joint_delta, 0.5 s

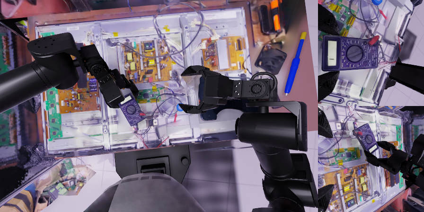R joints 5 -38 0 -144 14 50 85, 335 -147 209, 18 65 -74, 98 -18 8, 92. L joints -80 33 -106 -86 14 -17 -73, 319 54 86, -48 -19 -85, -40 91 2, 72. Camera 273 -61 760, 2 -2 -100, -11 -99 2

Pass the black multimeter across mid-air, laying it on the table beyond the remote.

R491493539511497503462500 L504535588270582979666459
